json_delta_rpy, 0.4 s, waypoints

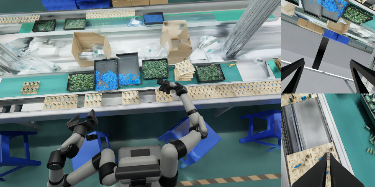R 564 -204 27, 19 59 -78, 95 -30 1, 5. L 279 256 376, 92 1 -39, -14 94 -32, 90. Camera 38 -25 1090, 43 -2 -90, -7 -100 -2

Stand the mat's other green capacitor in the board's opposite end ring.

{"right": {"position": {"x": 1.9, "y": 0.7, "z": -13.7}, "rotation": {"roll": 0.1, "pitch": -0.3, "yaw": -0.1}, "grip": 0.03}}
